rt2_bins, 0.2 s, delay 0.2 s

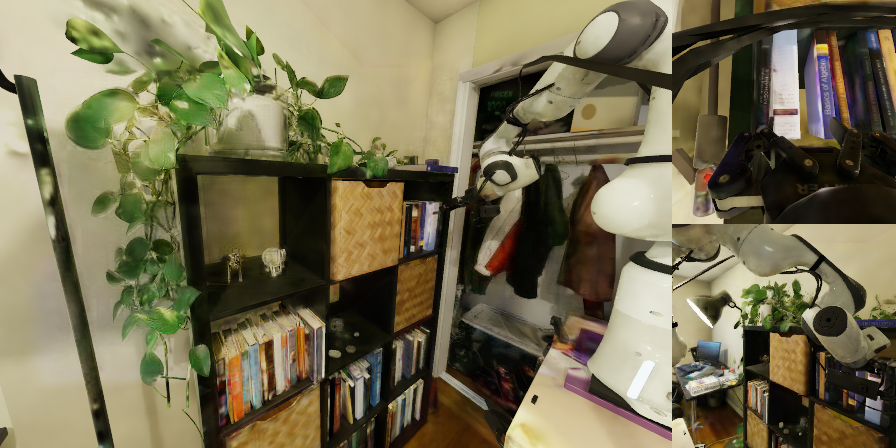R 569 -340 -163, 86 -3 -51, 5 100 3, 79. Camera 66 683 -46, 77 -61 -19, -61 -79 2

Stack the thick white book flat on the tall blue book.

0 131 128 123 127 130 128 25
